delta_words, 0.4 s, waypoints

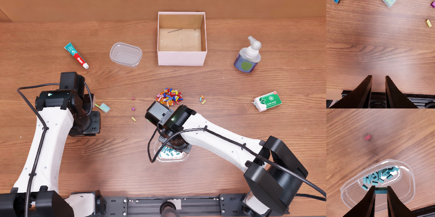R 41 836 175, 0 100 0, 91 0 -40, 15. L -232 769 201, 1 100 -1, 100 -1 6, 19. Camera 909, 0 94 34, 100 0 0

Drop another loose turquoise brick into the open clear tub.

R right 2 down 12 near 12 tipnear 1 ccw 1 tipright 1 open 15 L away 1 tipaway 0 open 1
